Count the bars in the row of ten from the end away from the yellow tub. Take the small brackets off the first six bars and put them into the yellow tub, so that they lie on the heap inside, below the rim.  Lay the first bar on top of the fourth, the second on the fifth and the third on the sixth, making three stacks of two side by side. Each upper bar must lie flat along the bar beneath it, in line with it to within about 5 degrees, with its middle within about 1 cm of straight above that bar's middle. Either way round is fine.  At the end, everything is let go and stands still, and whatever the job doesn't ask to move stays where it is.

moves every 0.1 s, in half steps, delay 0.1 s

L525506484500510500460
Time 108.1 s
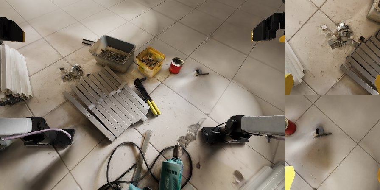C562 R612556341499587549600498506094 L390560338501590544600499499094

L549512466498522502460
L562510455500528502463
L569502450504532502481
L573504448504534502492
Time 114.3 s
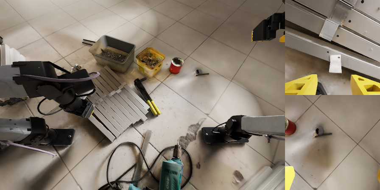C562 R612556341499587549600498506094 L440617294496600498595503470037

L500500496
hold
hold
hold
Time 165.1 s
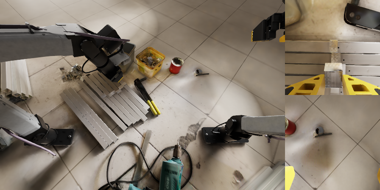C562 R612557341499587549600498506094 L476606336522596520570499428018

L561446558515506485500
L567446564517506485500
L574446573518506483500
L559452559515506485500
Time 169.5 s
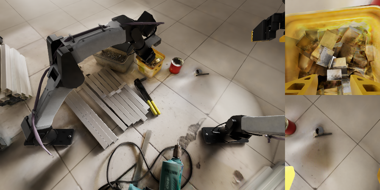C562 R612557341499587549600498506094 L514609371535588531567500425036

L444410447498498502500
L435426438493498507500
L452450454495498506500
L452470454493498507500
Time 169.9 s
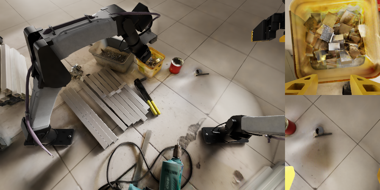C562 R612557341499587549600498506094 L506601364531591528567500425036

L443482445491496509500
L430480434491496511500
L444468447495496506500
L446466447496496504500
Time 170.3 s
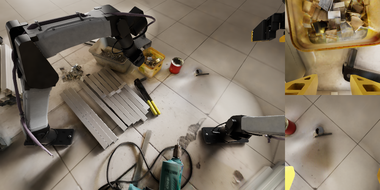C562 R612557341499587549600498506094 L498603356524595521567500426036

L439478442493496507500
L428490433491496511500
L444486447493496507500
L444490449495496506500
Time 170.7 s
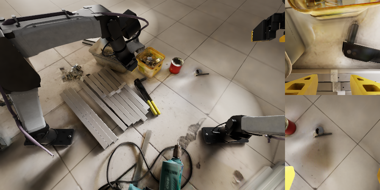C562 R612557341499587549600498506094 L489603348518597516567500426036

L438496446495494508500
L429504438493494509500
L446496453495496506500
L444500455495496506500
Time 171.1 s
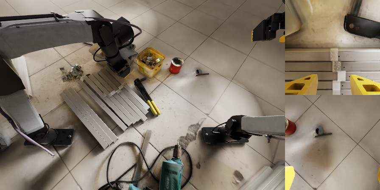C562 R612557341499587549600498506094 L480605340512599510568499427036

L438508450493496507500
L431514446493494509500
L431516446493494509500
L431518446493494509500
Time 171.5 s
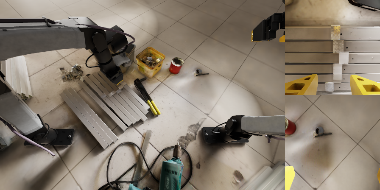C562 R612557341499587549600498506094 L470610331505600504569499427036

L440514455495496508500
L442516457495496508500
L440520457493496507500
L442528457493496509500
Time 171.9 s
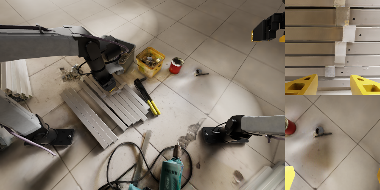C562 R612557341499587549600498506094 L462614325499600498570500428036

L447530459493496509500
L464520471497498506500
L476518480
L481520488
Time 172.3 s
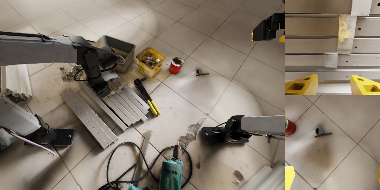C562 R612557341499587549600498506094 L455620319493600493570500429036

L483514488
L483514488
L488514495504498496500
L489510493
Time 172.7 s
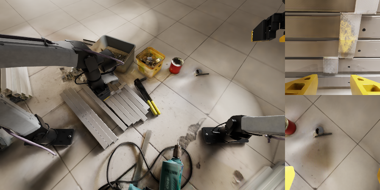C562 R612557341499587549600498506094 L455624319494600493570500429036

L487510493
L491512493
L491512493
L489514491
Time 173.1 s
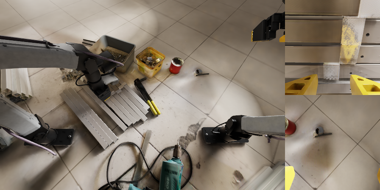C562 R612557341499587549600498506094 L455625319495600495570500429036

L489518491502498500500
L489516491
L489514491
L491512493502498500500
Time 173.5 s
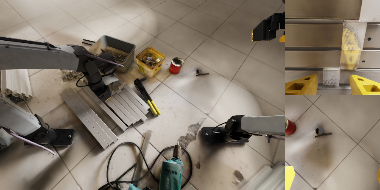C562 R612557341499587549600498506094 L455627320497600496570500429036

L491512493
L487510489
L487508489
L487508489
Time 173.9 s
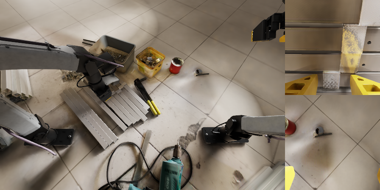C562 R612557341499587549600498506094 L456627320497600497570500429036

L487508489
L491504491
L491504491
L491504493
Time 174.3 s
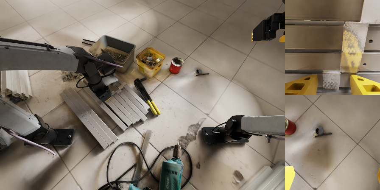C562 R612557341499587549600498506094 L455628320498600497571500429036

L492504495
L492504495
L494504495
L496504496
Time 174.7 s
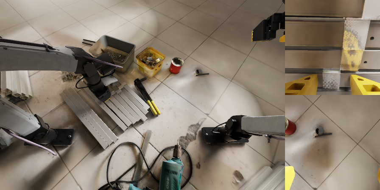C562 R612557341499587549600498506094 L455628319498600497571500430036

L496504498
L496504498
L496504498498500502495
L496504498498500502495
L496504498498500502491
L498504498498500502491
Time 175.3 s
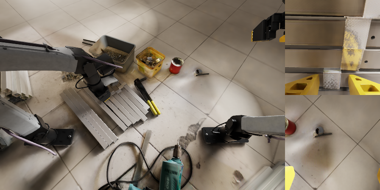C562 R612557341499587549600498506094 L454628319497600497571500430030

L498504498498500502491
L498504498498500502491
L498504498500500502491
L498504500500500502491
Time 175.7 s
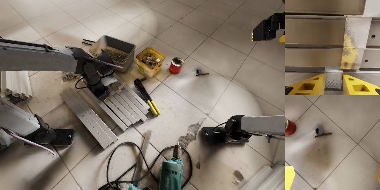C562 R612557341499587549600498506094 L454628319497600497571500430019

L498504500498500502492
L498504500498500502495
L500504498498502502506
L498492498500502500500
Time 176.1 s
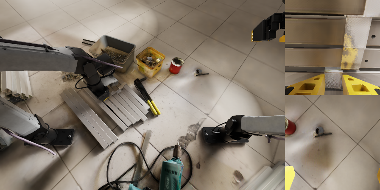C562 R612557341499587549600498506094 L454628319497600497571500430018

L496482496502502498500
L498466500507500493500
L502448502511500487500
L533416531524502476500
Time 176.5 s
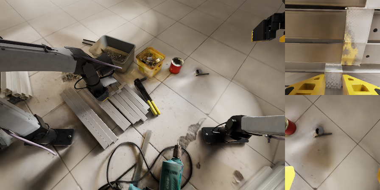C562 R612557341499587549600498506094 L453627318497600497571500430018

L563392558535504465500
L589384582540506461500
L610378596542506458500
L584404574533506467500
